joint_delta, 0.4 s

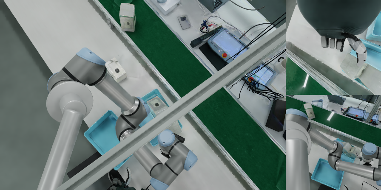R joints -3 -84 119 -184 -117 91, -25 -11 135, 31 95 3, -95 30 7, 96, tips 39 54 200, 47 167 207, 32 113 125, 3 132 142, -23 143 118. L joints -9 -172 -90 110 101 210, 356 -7 197, 50 54 -68, 0 -79 -62, 89, tips -28 64 201, -35 167 209, -19 114 125, -3 124 104, 16 127 84. Camera 152 3 1516, 14 23 -96, 86 -51 0

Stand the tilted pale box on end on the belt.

L470545467467531501508t500500500i500500500
